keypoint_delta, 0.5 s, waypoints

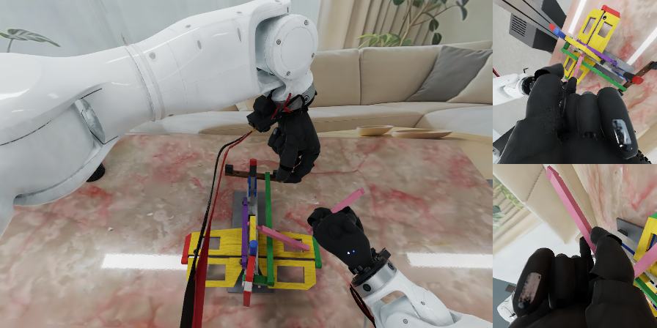R 186 523 325, -15 69 71, 44 69 -58, 10, tips 7 -146 184, 14 -154 177, -26 -133 97, -14 -131 88, 7 -125 77. L 74 382 319, -33 67 -66, 38 74 56, 24, tips -41 134 191, -34 151 184, -41 124 94, -31 126 85, -12 122 85. Camera 689, 1 73 68, 100 -1 0

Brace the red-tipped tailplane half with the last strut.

R460483430433470490432458519t500500500i500500500r500500500 L530468427463525586432530595t501500500i500499500r500500500l500500500
